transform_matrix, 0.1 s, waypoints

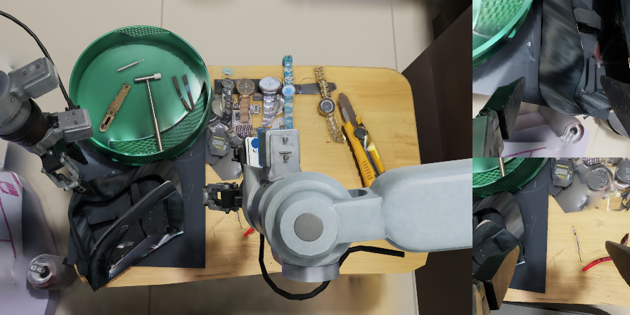R 287 -71 150, 26 16 -95, 9 -99 -14, 80. L 321 173 70, -28 -39 -88, -86 -31 41, 69. Camera 153 1 914, 24 -10 -97, -1 -100 9
right matrix: 0.961 0.091 0.261 0.287 0.051 -0.986 0.159 -0.071 0.272 -0.139 -0.952 0.150; gripper: 0.080
left matrix: 0.431 -0.856 -0.284 0.321 -0.868 -0.309 -0.388 0.173 0.245 0.415 -0.877 0.070; gripper: 0.069

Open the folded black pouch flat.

right matrix: 0.960 0.095 0.263 0.288 0.055 -0.986 0.156 -0.072 0.274 -0.136 -0.952 0.151
left matrix: 0.431 -0.853 -0.294 0.312 -0.870 -0.306 -0.387 0.164 0.241 0.422 -0.874 0.052; gripper: 0.068
